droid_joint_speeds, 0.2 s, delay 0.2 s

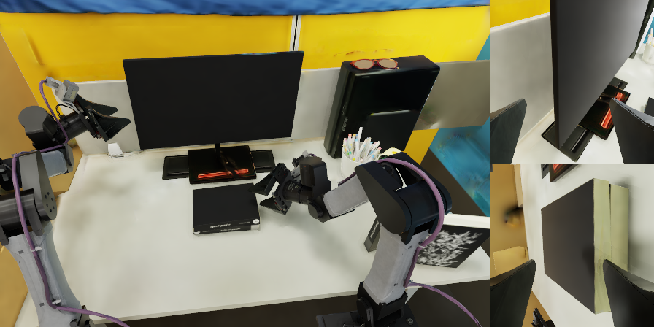R joints 15 99 35 37 -26 60, 365 -103 84, 66 63 -40, -6 -49 -87, 68. L joints 14 121 84 61 67 -28, 538 275 277, 56 -81 16, -83 -55 9, 86. Camera -222 6 772, 72 -8 -69, -12 -99 0

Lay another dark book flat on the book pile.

[-0.13, -0.77, 0.32, -1.49, 0.61, -0.02, 0.29, 0.00, 0.00, 0.00, 0.00, 0.00, 0.00, 0.00]
